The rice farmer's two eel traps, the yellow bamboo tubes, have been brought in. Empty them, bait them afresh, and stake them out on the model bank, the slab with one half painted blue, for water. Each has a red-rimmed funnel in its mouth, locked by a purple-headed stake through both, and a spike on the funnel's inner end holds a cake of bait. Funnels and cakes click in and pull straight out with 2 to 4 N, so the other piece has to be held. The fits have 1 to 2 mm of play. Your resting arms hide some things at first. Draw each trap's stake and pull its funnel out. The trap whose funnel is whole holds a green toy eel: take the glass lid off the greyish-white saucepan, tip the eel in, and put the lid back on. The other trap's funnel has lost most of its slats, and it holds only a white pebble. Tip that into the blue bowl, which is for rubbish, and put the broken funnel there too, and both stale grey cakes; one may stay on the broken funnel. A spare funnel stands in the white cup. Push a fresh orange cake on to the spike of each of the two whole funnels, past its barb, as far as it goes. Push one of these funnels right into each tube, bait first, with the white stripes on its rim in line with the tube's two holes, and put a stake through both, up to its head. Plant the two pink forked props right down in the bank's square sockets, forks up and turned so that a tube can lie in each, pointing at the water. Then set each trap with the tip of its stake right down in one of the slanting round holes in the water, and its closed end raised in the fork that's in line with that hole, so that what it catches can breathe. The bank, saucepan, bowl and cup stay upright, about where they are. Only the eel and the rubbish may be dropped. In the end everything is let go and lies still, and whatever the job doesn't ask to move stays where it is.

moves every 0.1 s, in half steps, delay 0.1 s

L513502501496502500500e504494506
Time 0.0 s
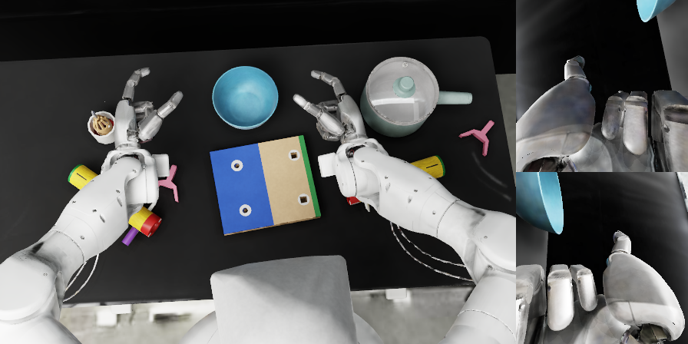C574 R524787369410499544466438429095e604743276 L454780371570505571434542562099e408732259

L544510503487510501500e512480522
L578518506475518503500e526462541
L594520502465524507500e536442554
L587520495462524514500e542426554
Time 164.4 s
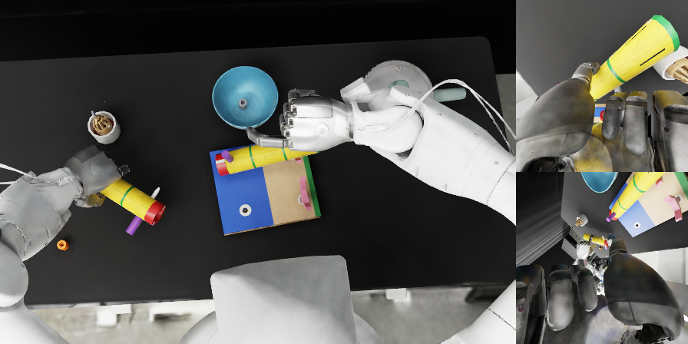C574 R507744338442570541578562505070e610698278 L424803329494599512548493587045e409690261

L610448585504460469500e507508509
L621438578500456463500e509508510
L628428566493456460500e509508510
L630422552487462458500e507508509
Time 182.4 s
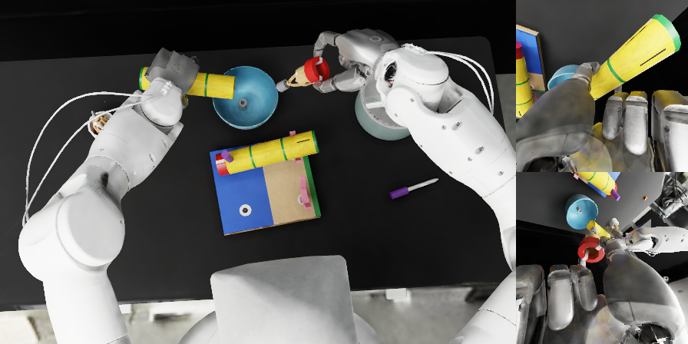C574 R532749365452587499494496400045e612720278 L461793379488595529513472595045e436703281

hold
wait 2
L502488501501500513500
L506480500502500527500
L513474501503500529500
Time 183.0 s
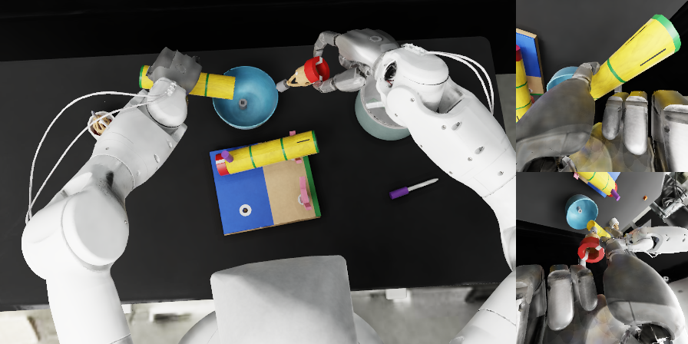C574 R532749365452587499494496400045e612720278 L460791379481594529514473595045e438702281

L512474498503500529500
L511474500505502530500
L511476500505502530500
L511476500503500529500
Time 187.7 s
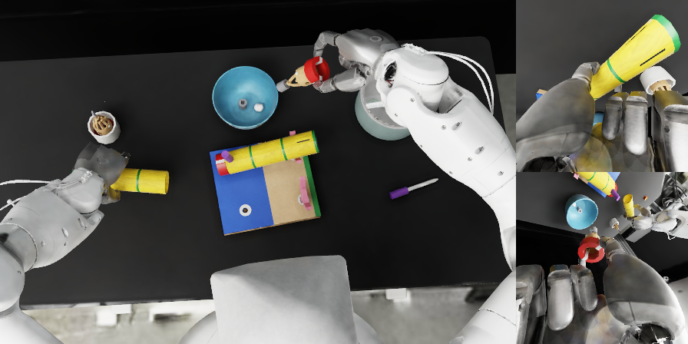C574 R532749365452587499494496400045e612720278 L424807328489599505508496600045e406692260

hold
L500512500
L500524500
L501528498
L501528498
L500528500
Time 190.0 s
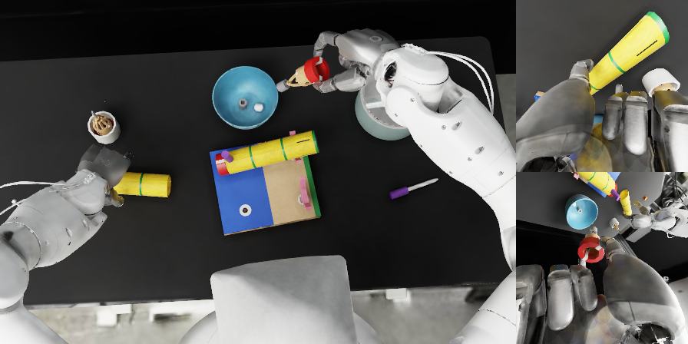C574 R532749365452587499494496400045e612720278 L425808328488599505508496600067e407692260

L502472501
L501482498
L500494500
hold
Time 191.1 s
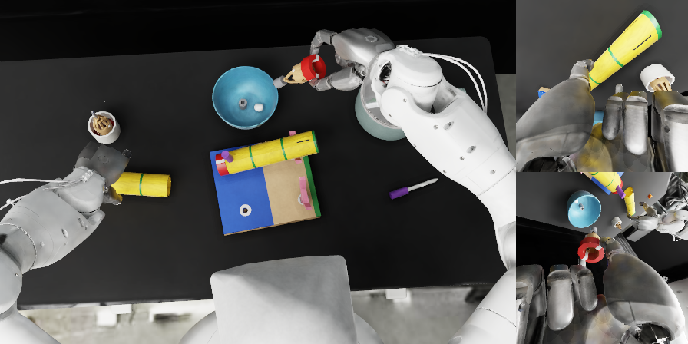C574 R528756371451587505493502400045e608724280 L425805328488599505508496600067e406689259

R442616536528490494500e448548526
R433624522531482493500e443552524
R428620502531476493500e441554517
R431606484527476492500e448550511
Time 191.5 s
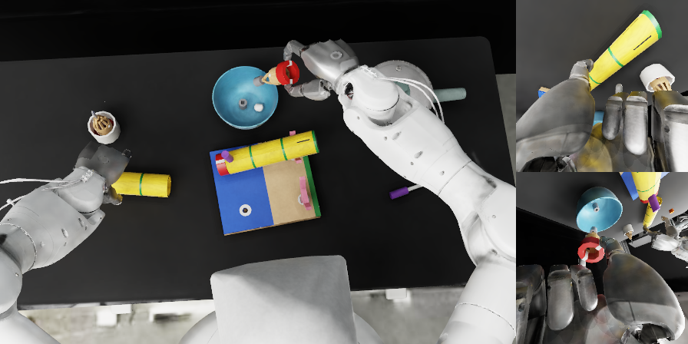C574 R515781377454586520506526404045e598733285 L425805328488599505508496600067e406689259

R443584476520478493500e458540507
R464550483512484496500e473524502
R486520492505494498500e489508500
R496504498
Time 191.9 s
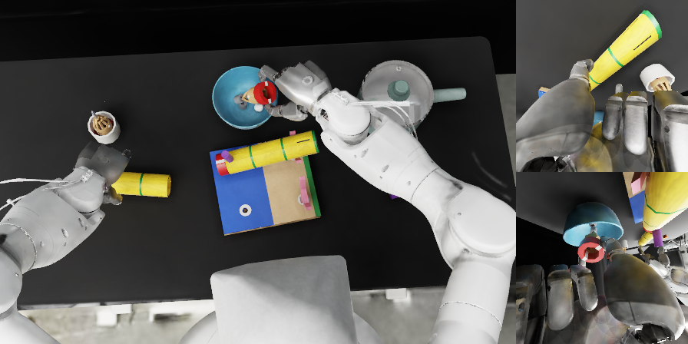C574 R507792373455586524517535408045e591739286 L425805328488599505508496600067e406689259

hold
hold
hold
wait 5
R502500501500500500529
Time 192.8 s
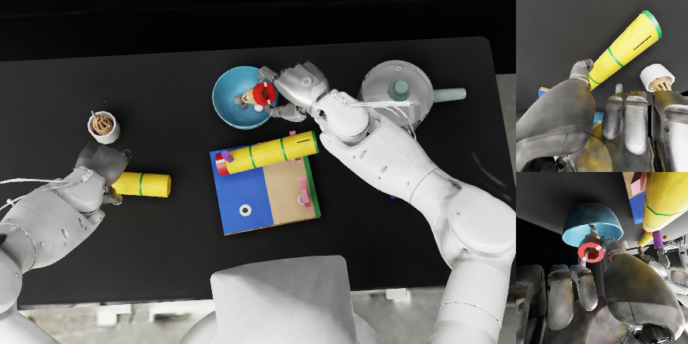C574 R507792373455586524517535408045e591739286 L425805328488599505508496600067e406689259

R500500500500500500529
R500500500500500500516
hold
hold
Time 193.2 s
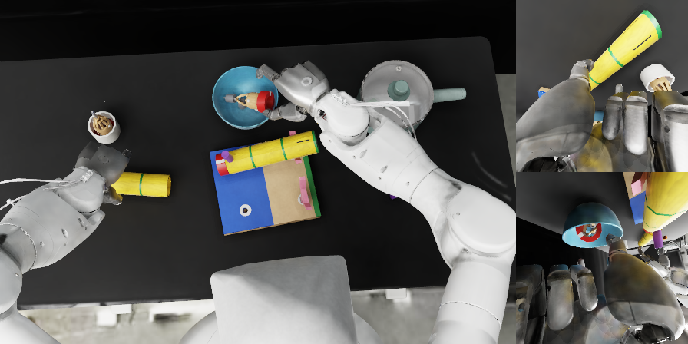C574 R507792374455586524517535408068e591739286 L425805328488599505508496600067e406689259

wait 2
R500488500
R500476500
R502470501
R502472501
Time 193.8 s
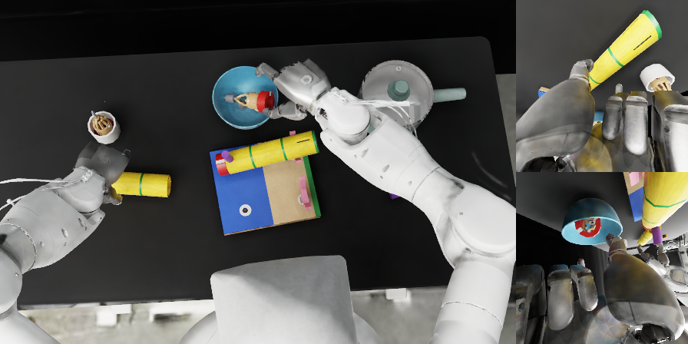C574 R507789373455586524517535408068e592738286 L425805328488599505508496600067e406689259

R502476501
R500488500
hold
hold
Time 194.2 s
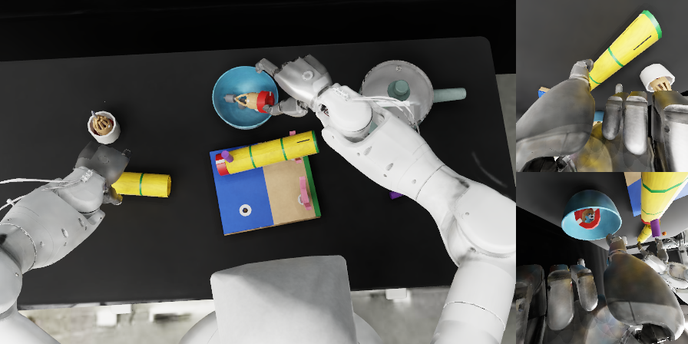C574 R507785374455586525517536408068e593736286 L425805328488599505508496600067e406689258

hold
L486498492502494496500e493498491
L451496471502476490500e479490472
L414494445505456483500e465484449
L391494423508440475500e454484427
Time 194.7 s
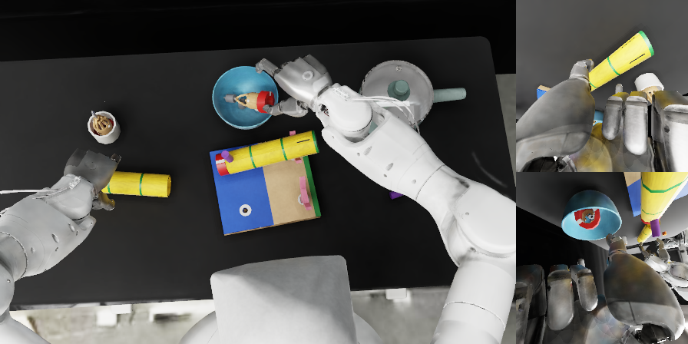C574 R507785374455586524517535408068e593736286 L415804321495600505490495599067e402688252

L390498405510428472500e452490413
L405506396512424470500e455500410
L429514399511430472500e463508417
L455516416507444477500e473512435
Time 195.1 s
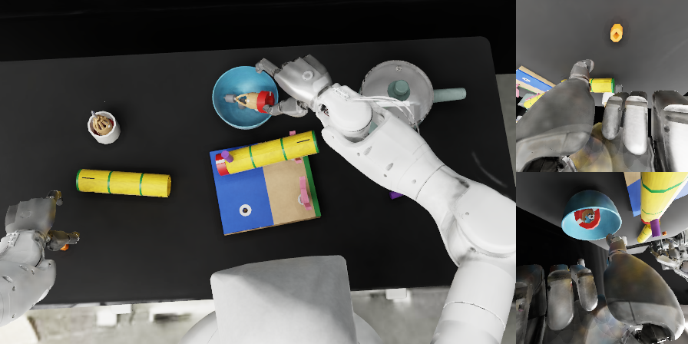C574 R507785374455586524517535408068e593736286 L395806300511598514440496580067e394687237

L478512450506466485500e485510459
L492504482502486494500e494506484
hold
hold
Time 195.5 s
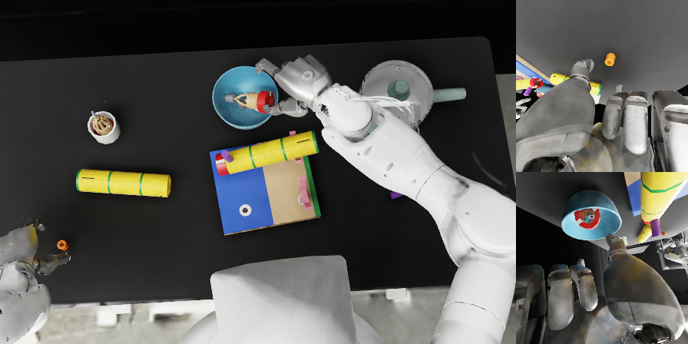C574 R507785374455586524517535408068e593736286 L392807294515597518428498570067e391688230

hold
hold
L501508503500512500473
L503516503500524500473
L504520502500526500489
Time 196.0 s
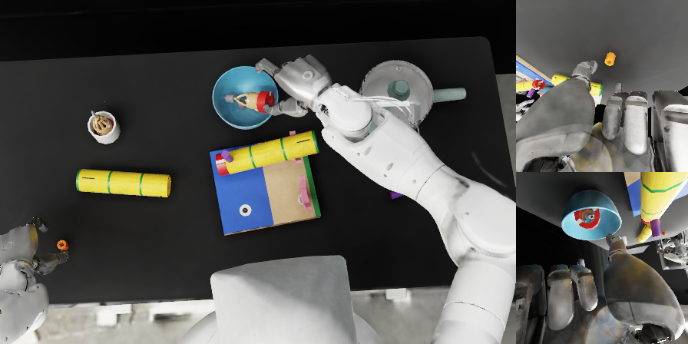C574 R507785374455586524517535408068e593736286 L392809294516597516435498576040e391690231

L504520502500526500500
L502520501500526500500
L503520499500526500500
L504524500500516500500
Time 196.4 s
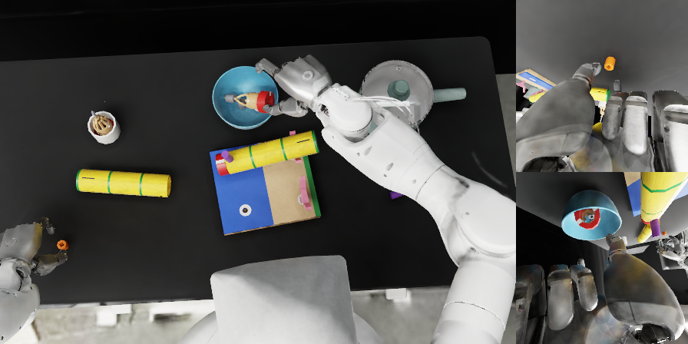C574 R507785374455586524517535408068e593736286 L393812295519597514449498586040e390693232

L504528500
L504526500
L504524500
L504520502
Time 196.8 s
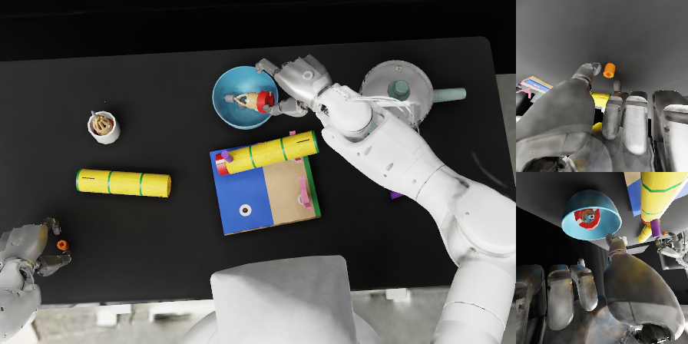C574 R507785374455586524517535408068e593736286 L394817295520597513452498588040e390697234

L503516499
L501508498498500499468
L500502500498500499468
L502500501500500500489
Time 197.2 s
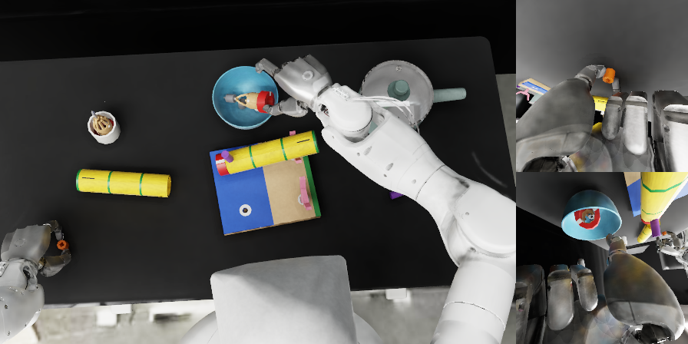C574 R507785374455586524517535408068e593736286 L394820295520597512452498588014e390700236

hold
hold
hold
L500488500
L500476500
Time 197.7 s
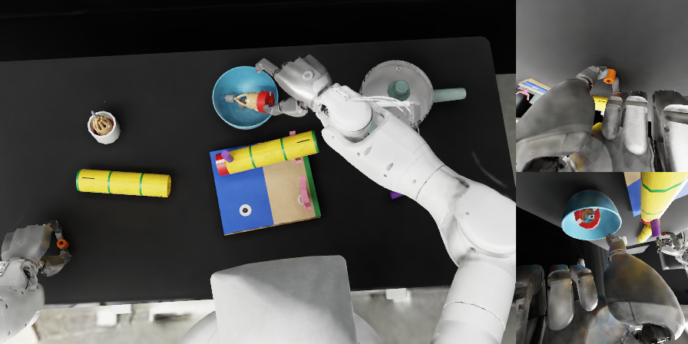C574 R507785374455586524517535408068e593736286 L395819295520597512452498588014e390699235

L498470504e495482474
L498470504e495482474
L499470502
L501476503
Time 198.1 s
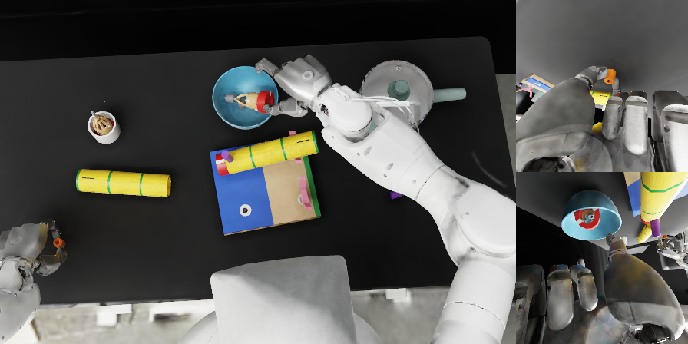C574 R507785374455586524517535408068e593736286 L394814295520597512452499588014e389695231

L501488503
L499496502
hold
hold
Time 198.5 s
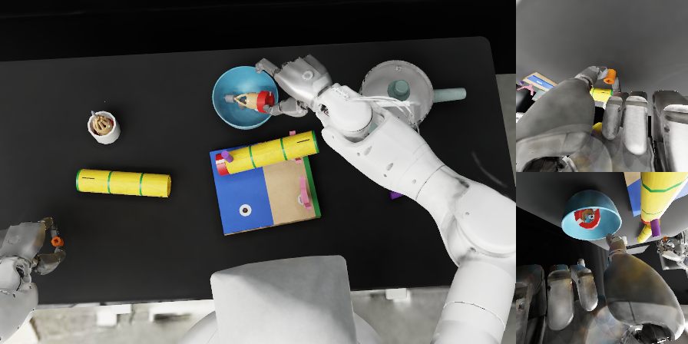C574 R507785374455586524517535408068e593736286 L394811295520597513452498588014e390693231

L497498503e501498503
L487496510499496502500e504494510
L475492518498490506500e509488521
L464488529496486509500e513484531
L456482538495482511500e520480541
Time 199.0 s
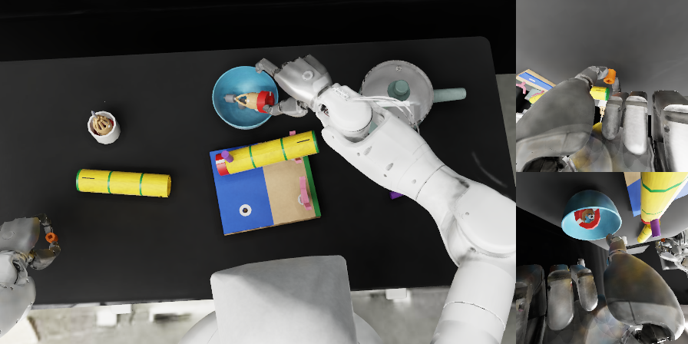C574 R507785374455586524517535408068e593736286 L389810299515598512446498584014e392691235

L452476547497478512500e526478547
L452470558499476513500e532476554
L455464566499476513500e539476562
L466460572499474513500e547476565
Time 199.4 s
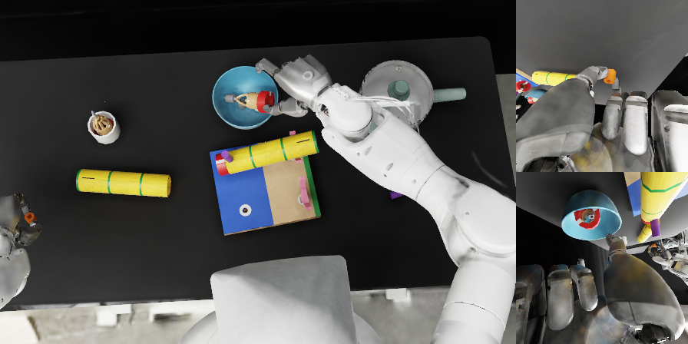C574 R507785374455586524517535408068e593736286 L380805309506599513434494575014e397687244

L476456579502474512500e553478565
L489454584504474510500e559482566
L505456588505474509500e566486566
L522458589506476507500e569490563
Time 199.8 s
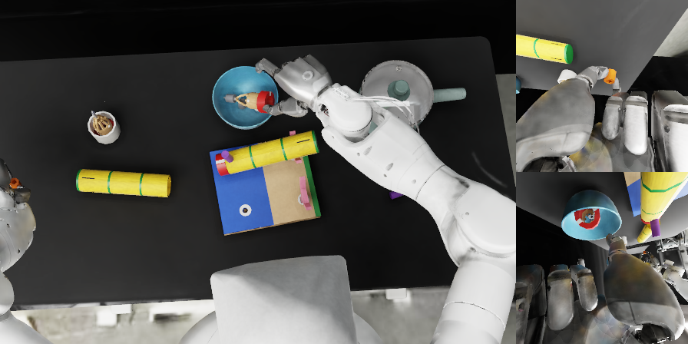C574 R507785374455586524517535408068e593736286 L375794328494599515419487557014e410683259

L538462587507476503500e573494558
L554468585509478499500e576498553
L567474580508482497500e575502548
L577482571506484496500e576504542
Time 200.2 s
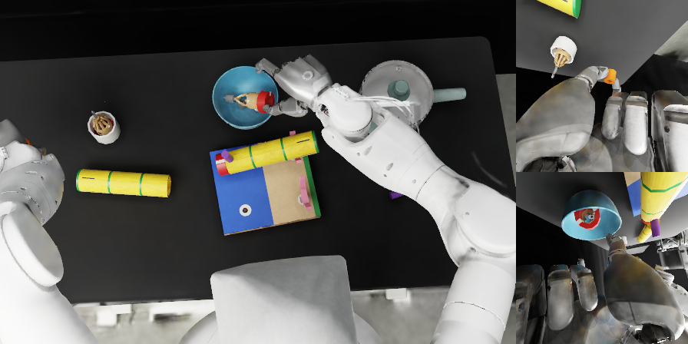C574 R507785374455586524517535408068e593736286 L383787344492598520411484543014e424682269

L584488563507484494500e572508536
L586494553506486492500e566508529
L584498543504490491500e560510523
L576502536503492493500e553510518
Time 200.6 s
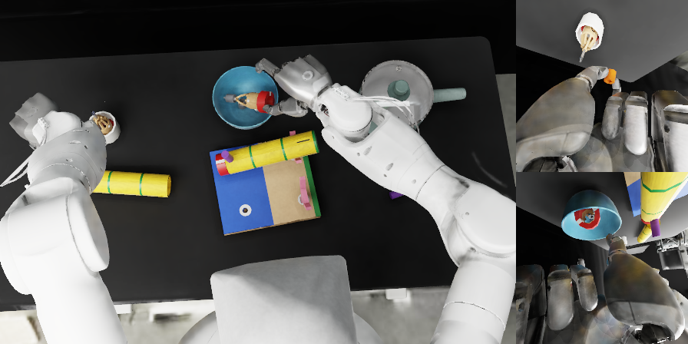C574 R507785374455586524517535408068e593736286 L402785358495597524406488530014e439683277

L565504527503494493500e542508513
L550504516502496494500e531506509
L527502509e517502505
L509500504e506502500
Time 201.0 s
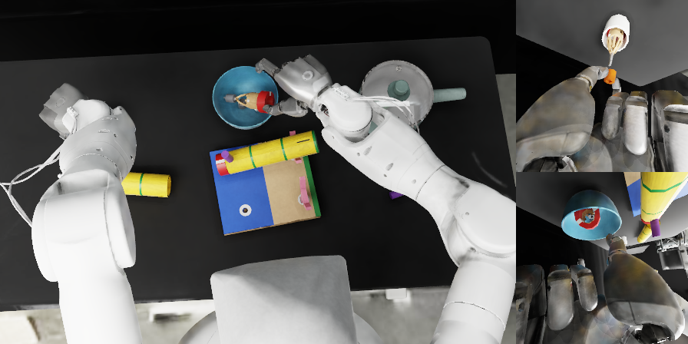C574 R507785374455586524517535408068e593736286 L412785362498597525404491527014e446685279

hold
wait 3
L501510498
L503520499500496500500
L502516501
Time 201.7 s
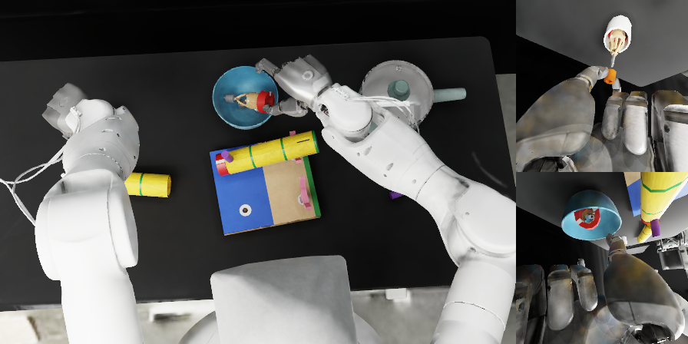C574 R507785374455586524517535408068e593736286 L413787362498597525404491526014e446686279

L500510500
L498508499
L500508500
L500508500
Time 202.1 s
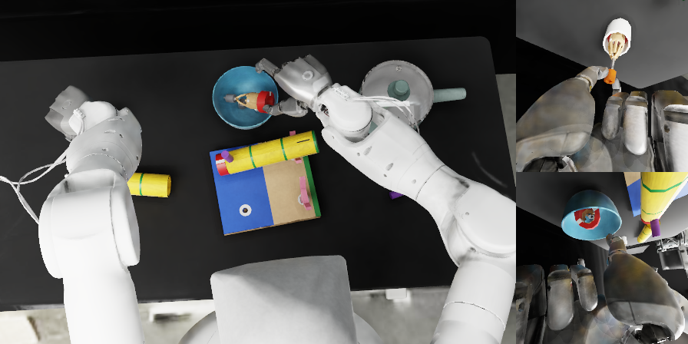C574 R507785374455586524517535408068e593736286 L413789362497597525404491525014e447688280

L500508500
L499508502
L499508502
L500508500
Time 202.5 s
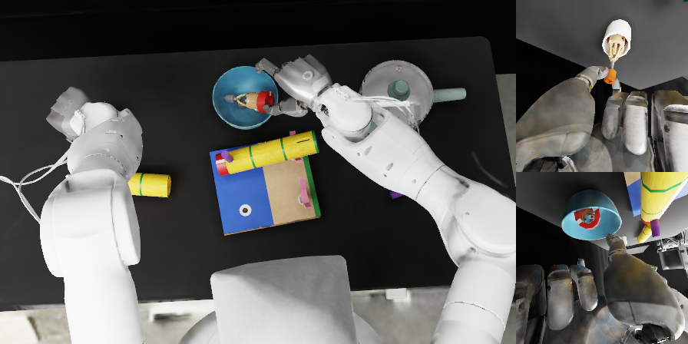C574 R507785374455586524517535408068e593736286 L413791362497597525404491525014e446689280

L502510501
L502512501
L500510500
L500508500
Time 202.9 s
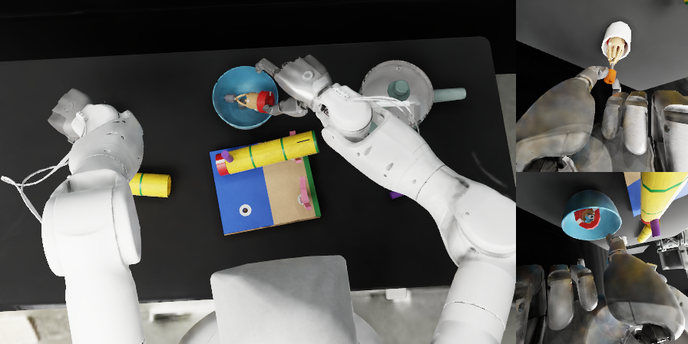C574 R507785374455586524517535408068e593736286 L413793362497597525404491525014e446691281

L500510500
L500510500
L500508500
L500506500
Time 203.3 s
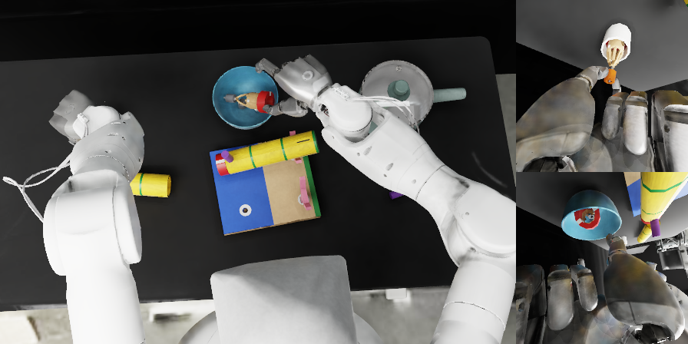C574 R507785374455586524517535408068e593736286 L413795362497597525404491525014e446692281

L500508500
L500508500
L500508500
L499506502
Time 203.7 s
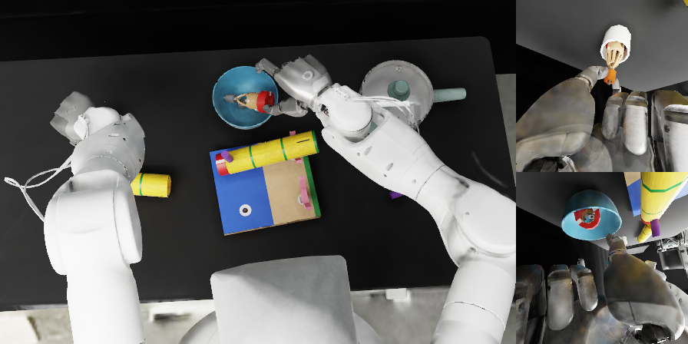C574 R507785374455586524517535408068e593736286 L413796362497597525404491525014e446693281

L499506502
L500506500
L500508500
L502508501
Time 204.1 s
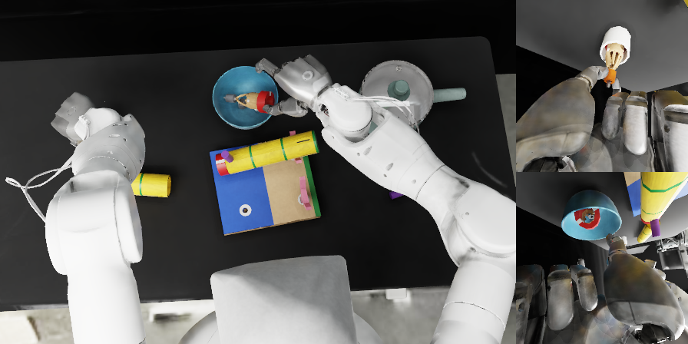C574 R507785374455586524517535408068e593736286 L413797362497597525404491525014e446694282

L502506501
hold
L501504498
L501504498
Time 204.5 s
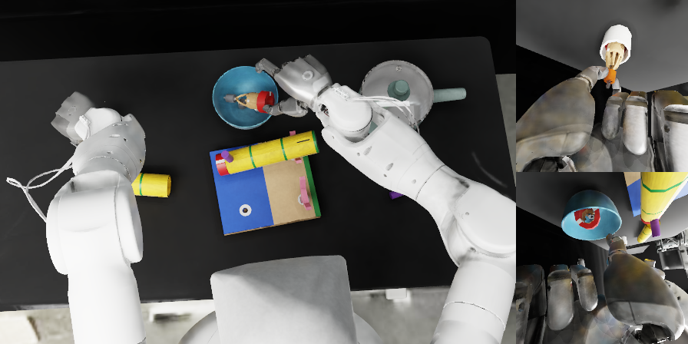C574 R507785374455586524517535408068e593736286 L413797362497597526404490525014e446695282

L502504496
L502504496
L501504498
L501504498
L502504496
L502504496
L501504498
hold
L503504499
L503504499
L502504496
L502504496
L502504496
L501504498
L501504498
L502492496
L502480496
L499470502
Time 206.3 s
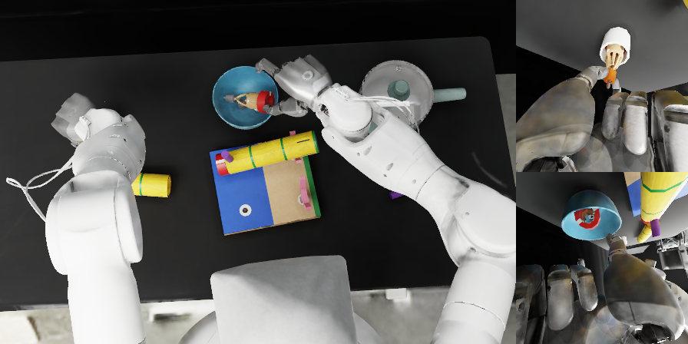C574 R507785374455586524517535408068e593736286 L413796362498597525404491525014e446693281

L499478502
L499478502
L500474500
L499468502
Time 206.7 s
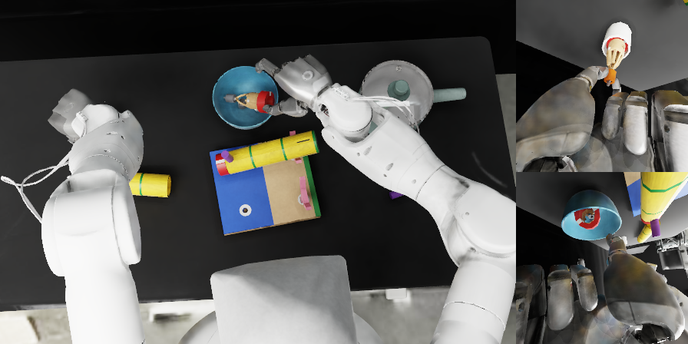C574 R507785374455586524517535408068e593736286 L413791362498597525404491525014e446689280

L499470502
L498470499
L498480499
L499480502
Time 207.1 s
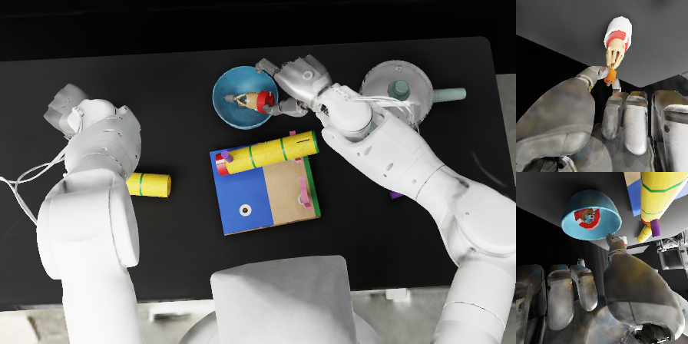C574 R507785374455586524517535408068e593736286 L413785362498597525404491525014e447685279

L500476500
L499470502
L499470502
L500470500
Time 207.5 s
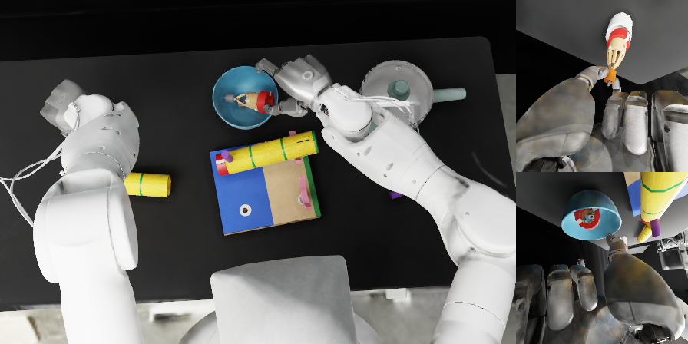C574 R507785374455586524517535408068e593736286 L413780362498597525404491525014e447682278

L498480499
L497492501
hold
hold
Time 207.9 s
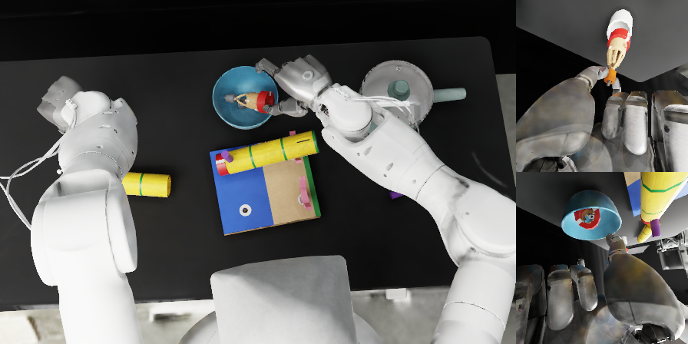C574 R507785374455586524517535408068e593736286 L413778362498597525404491526014e447680277

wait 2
L503502499500502496500e494498498
L512510496497508486500e482498497
L528520494495514474500e468498493
L541524491496518462500e454500490
L554518490497522449500e442500484
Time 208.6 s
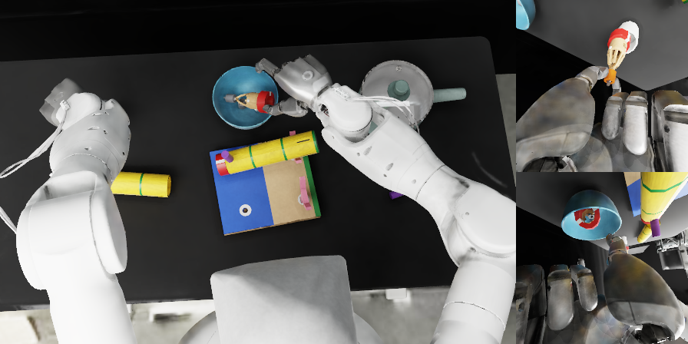C574 R507785374455586524517535408068e593736286 L418781361513597522406506533014e442679276

L566502488501526440500e433500479
L573480487508526434500e429502473
L575456486513526427500e427504468
L569432485518524425500e428508464
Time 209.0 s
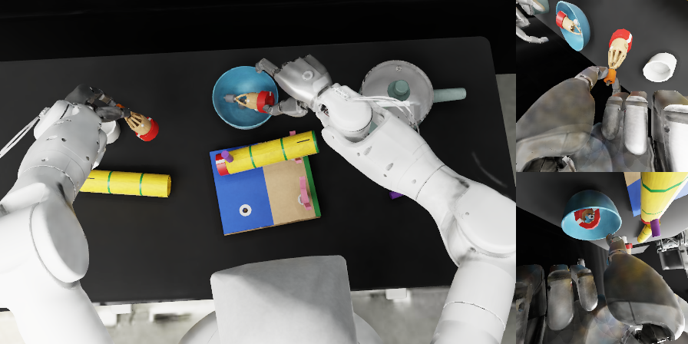C574 R507785374455586524517535408068e593736286 L437778358565574516431549553014e427680270

L556412486522520427500e434510462
L541398485524516432500e440510462
L522396483525512439500e448510463
L509404484523510449500e457510467
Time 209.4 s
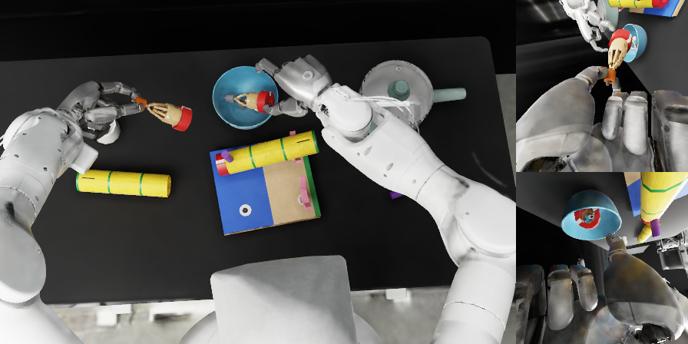C574 R507785374455586524517535408068e593736286 L446759355592535515465564568014e415682264

L499426487518506462500e469508476
L497454492511502479500e483504484
L499482497504500491500e492502492
L500496500
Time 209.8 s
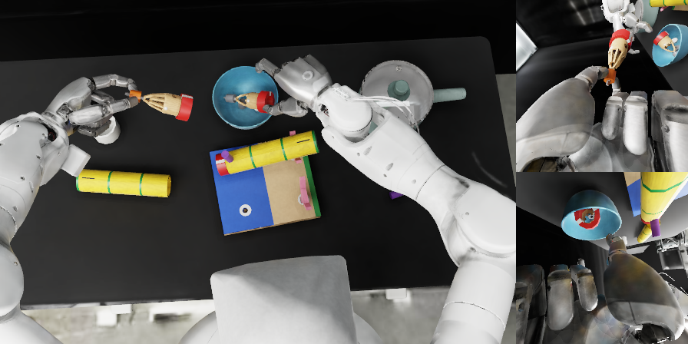C574 R507785374455586524517535408068e593736286 L447745352598511514482562576014e410683259

hold
hold
hold
R483498489496498509500e499508497
R439488460488496530500e490528492
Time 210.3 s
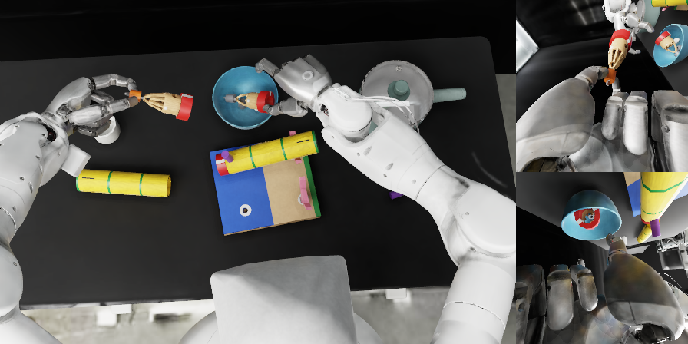C574 R506785373452585523517535408068e592739285 L447746352598511514483562576014e409683259

R391470424477492555500e483554484
R371448403466492577500e475574472
R384424404461498590500e471586460
R417406423457506593500e470588451
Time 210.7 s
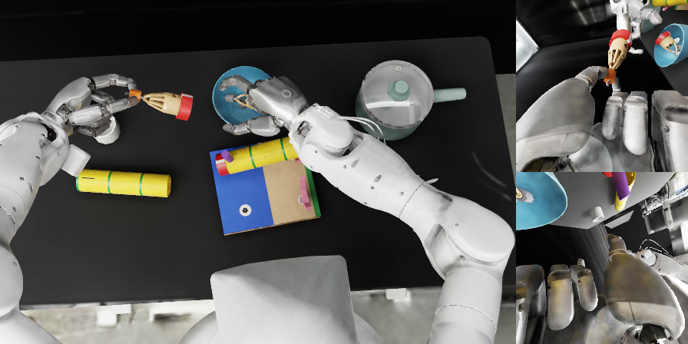C574 R484777357419558507507522403068e589749281 L447746352598511514483562576014e409683259

R459406448457512588500e474582444
R496420472462514577500e476570443
R517444490468514561500e482554449
R518470499481510535500e490530468
